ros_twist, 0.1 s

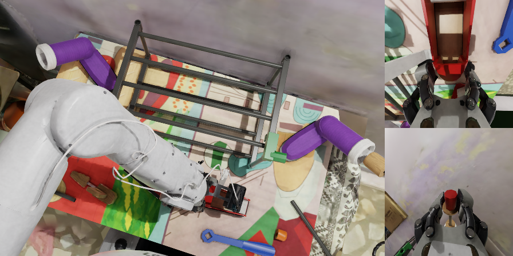R 335 -562 279, 82 -29 49, 16 -70 -69, 29. L 244 -35 19, -1 -25 -97, -100 1 1, 68. Camera 221 -5 960, 21 7 -98, 30 -95 0

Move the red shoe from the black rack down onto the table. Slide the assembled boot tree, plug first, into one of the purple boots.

right_twist: {linear: {x: 0.000, y: 0.000, z: 0.000}, angular: {x: 0.00, y: 0.00, z: 0.00}}
right_gripper: {position: 0.000}
left_twist: {linear: {x: 0.002, y: -0.002, z: 0.016}, angular: {x: 0.00, y: 0.00, z: 0.00}}
left_gripper: {position: 0.027}
